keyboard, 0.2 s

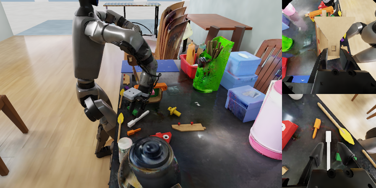R -27 477 587, -34 86 -38, -76 -2 65, 35. L -22 356 987, 5 66 -75, -99 11 3, 28. Camera 519, 0 54 84, 100 0 0

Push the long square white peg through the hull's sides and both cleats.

R> a4 f7 s5 L> x28
